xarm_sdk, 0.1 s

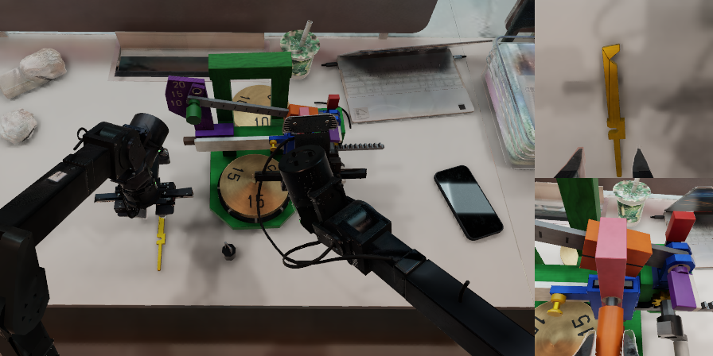R 419 -32 222, 85 12 -51, 15 -99 1, 15. L 342 241 74, 0 0 -100, 16 -99 0, 27. Camera 17 -5 862, 48 4 -88, 11 -99 1
right.set_servo_cartesian([418.6, -31.6, 221.9, 178.8, -59.4, 9.6])
right.set_gripper_position(149)
left.set_servo_cartesian([341.8, 240.9, 74.1, 179.9, -0.2, 9.3])
left.set_gripper_position(255)

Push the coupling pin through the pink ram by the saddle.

right.set_servo_cartesian([416.1, -31.2, 219.0, 185.1, -60.2, 4.1])
right.set_gripper_position(0)
left.set_servo_cartesian([341.8, 240.9, 74.1, 179.9, -0.2, 9.2])
left.set_gripper_position(256)
